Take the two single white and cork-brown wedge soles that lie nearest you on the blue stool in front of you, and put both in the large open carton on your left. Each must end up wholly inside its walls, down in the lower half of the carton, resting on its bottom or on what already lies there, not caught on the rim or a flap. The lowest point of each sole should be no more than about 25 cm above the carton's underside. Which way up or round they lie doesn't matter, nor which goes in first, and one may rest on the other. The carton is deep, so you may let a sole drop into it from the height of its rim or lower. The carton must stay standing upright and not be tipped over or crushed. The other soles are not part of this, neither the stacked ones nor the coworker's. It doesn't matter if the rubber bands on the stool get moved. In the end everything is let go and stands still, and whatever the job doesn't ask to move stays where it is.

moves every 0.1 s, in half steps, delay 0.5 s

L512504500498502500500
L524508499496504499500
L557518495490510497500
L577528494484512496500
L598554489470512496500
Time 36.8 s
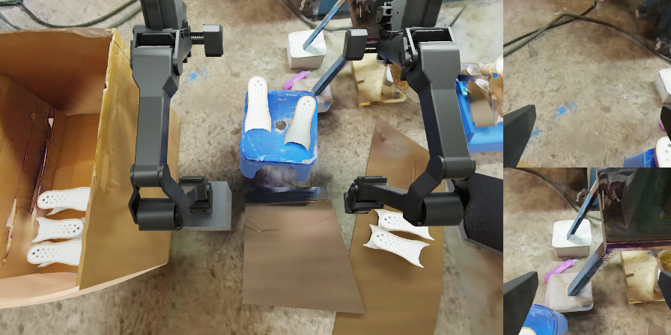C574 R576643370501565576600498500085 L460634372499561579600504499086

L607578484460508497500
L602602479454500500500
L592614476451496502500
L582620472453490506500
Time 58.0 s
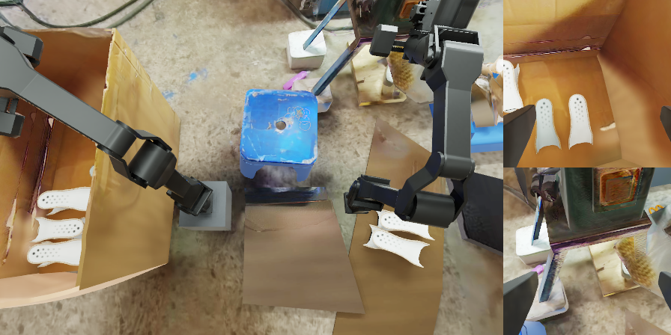C574 R594643368516566574598498480085 L380620325447581525521483596086

done
